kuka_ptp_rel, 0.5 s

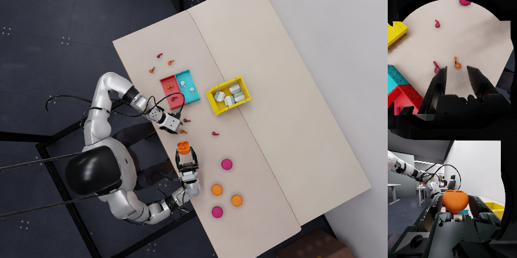R joints -16 -31 10 3 49 -11 67, 255 -51 165, 19 95 26, 98 -21 4, 49. L joints -56 67 -65 -29 -80 36 14, 265 49 42, 44 -55 -71, -78 -62 -1, 40. Camera 290 -60 1077, 3 8 -100, 92 -40 0

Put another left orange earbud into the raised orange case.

R: GRIP(6.0)
L: PTP_REL {A1 0.09, A2 0.12, A3 0.17, A4 -0.01, A5 0.03, A6 0.07, A7 -0.15}
L: GRIP(40.0)
